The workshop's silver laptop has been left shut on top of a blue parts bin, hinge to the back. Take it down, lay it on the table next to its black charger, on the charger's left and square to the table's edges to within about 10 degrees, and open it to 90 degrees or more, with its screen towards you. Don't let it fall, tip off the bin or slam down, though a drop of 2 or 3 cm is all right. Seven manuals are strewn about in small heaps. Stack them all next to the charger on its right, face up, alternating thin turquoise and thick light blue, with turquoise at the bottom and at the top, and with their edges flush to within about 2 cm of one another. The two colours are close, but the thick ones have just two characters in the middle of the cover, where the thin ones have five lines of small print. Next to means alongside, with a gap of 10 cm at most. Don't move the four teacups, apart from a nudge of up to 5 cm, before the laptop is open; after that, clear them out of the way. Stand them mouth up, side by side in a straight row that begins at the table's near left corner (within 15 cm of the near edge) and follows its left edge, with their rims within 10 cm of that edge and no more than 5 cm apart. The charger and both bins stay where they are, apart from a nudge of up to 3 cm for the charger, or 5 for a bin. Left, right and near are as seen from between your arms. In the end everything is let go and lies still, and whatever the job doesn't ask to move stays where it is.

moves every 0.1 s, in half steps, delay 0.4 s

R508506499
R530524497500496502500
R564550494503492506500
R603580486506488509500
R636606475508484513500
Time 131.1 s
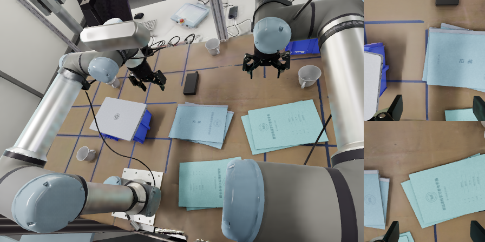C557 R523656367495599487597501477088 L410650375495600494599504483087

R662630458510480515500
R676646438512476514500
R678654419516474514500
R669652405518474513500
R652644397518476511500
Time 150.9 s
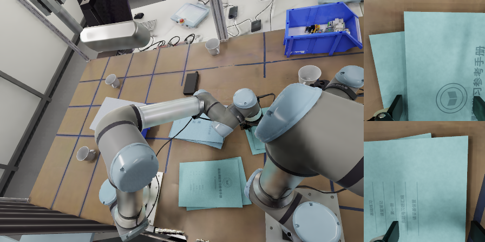C557 R570725347485599500599515501088 L515726346516599501599484502087

R488500500
R488500500
R490498500
R490498500
R490498500
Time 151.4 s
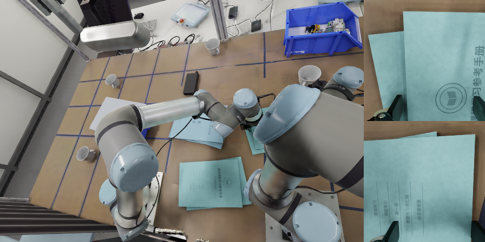C557 R568726347485599499599515501088 L515726346517599501599483501087

R488500498
R488500498
R488500498
R488500498
R490500500
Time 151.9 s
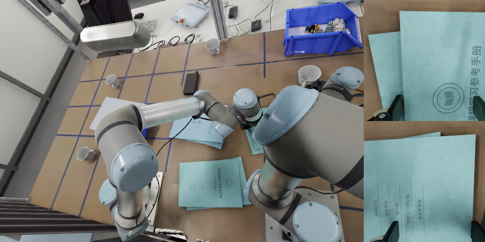C557 R567726347485599499599515501088 L515726346517599501599483501087

R490500500 L502500500
R488500498
R486500498
R488500498
R488500498
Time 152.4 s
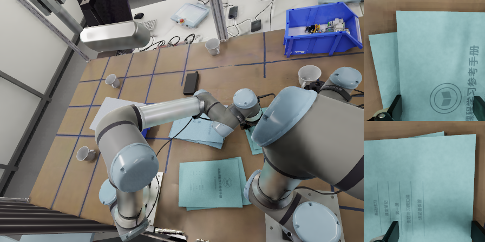C557 R566726347485599500599515501088 L515726346516599501599484501088

R488500498
R490502498
R490502498
R490502498
R490502498
R490502498
R490502498
R490502498
R490498498 L502496500
R491496497 L502494500
R491488497 L502484500
R491478497 L502476500
R492460499 L504456499
R492446499 L504440501
R494434501 L504426501
R494426499 L504418501
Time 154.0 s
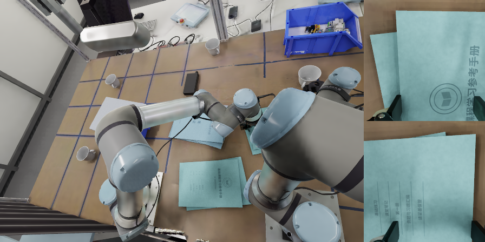C557 R565725346485599500599515501088 L515726346516599501599484502088

R494432499 L504424501
R494440499 L504434501
R494458499 L506452499
R494474501 L506468499
R494486501 L506480499
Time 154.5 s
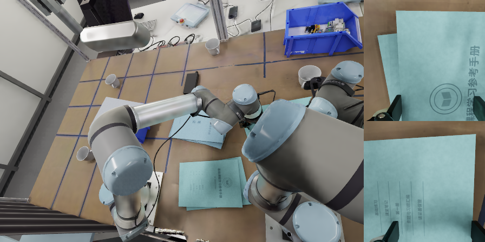C557 R565717346485599499599515501088 L514718346516599501599484502088

R494494501 L506486499
R494496501 L506490499
R494498499 L506490499
R494498499 L506492499
R494498499 L504492499
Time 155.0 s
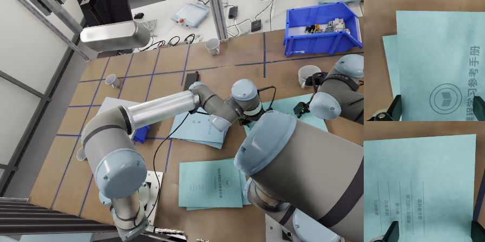C557 R565711346485599499599515501088 L514713346516599501599484502088

R485500506 L495492507
R474500512 L486492514
R468500517 L481492519
R463500520 L473494524500502498500
R459500523500502502500 L472494527
R457500525 L468494529500504498500
R455502525 L466494530
R454502528500504502500 L466494532
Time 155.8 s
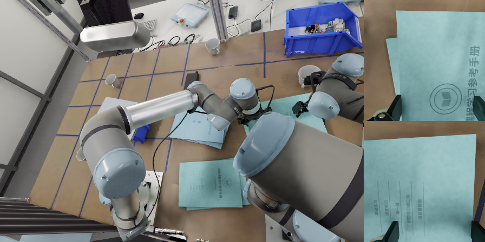C557 R564711348485599500599515501088 L513712347516599501599484502088

R454502528 L466494532
R454500528 L466494532500504498500
R454500528 L465494532
R453500526 L464494530
R453500526500502502500 L464496530
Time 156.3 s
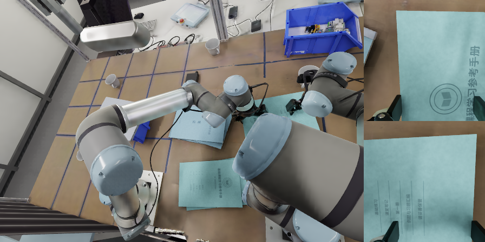C557 R558711351485599500599515500088 L508712351515599500599485500088

R453500526 L464496530502504498500
R453500526500504502500 L466496532
R454500528 L466496532
R454502528 L466494532
R455502525 L468494529
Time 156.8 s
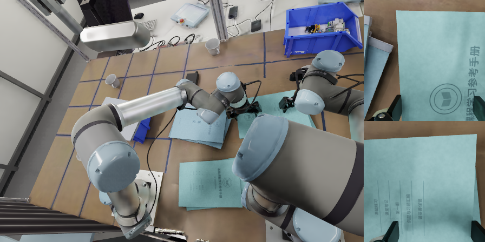C557 R553711355485599500599515499088 L502712356515599500599485499088

R458502527500502502500 L468494531500504498500
R458502529 L471494533
R458500531500504502500 L471496535
R458500531 L471496535
R459500533 L471496535
